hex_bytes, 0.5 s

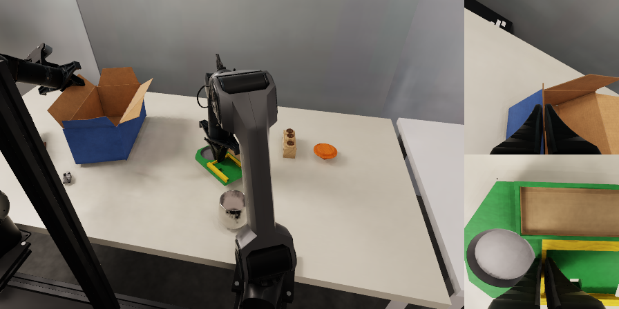R -29 578 681, -1 100 -3, 62 -2 -78, 4. L -463 461 890, 41 56 72, 83 -55 -5, 3. Camera 630, 1 64 77, 100 -1 0

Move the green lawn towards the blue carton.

6B96CB88682280FB2FFFF800800800800800800FFF
